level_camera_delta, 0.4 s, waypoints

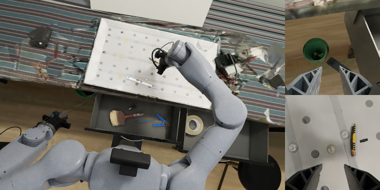R 170 932 341, -23 96 13, 46 -1 89, 29. L -338 1005 72, 19 82 54, 95 0 -32, 24. Camera 1015, 8 98 18, 100 -8 0

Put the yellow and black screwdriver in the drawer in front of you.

R491513549499507500499 L500500500
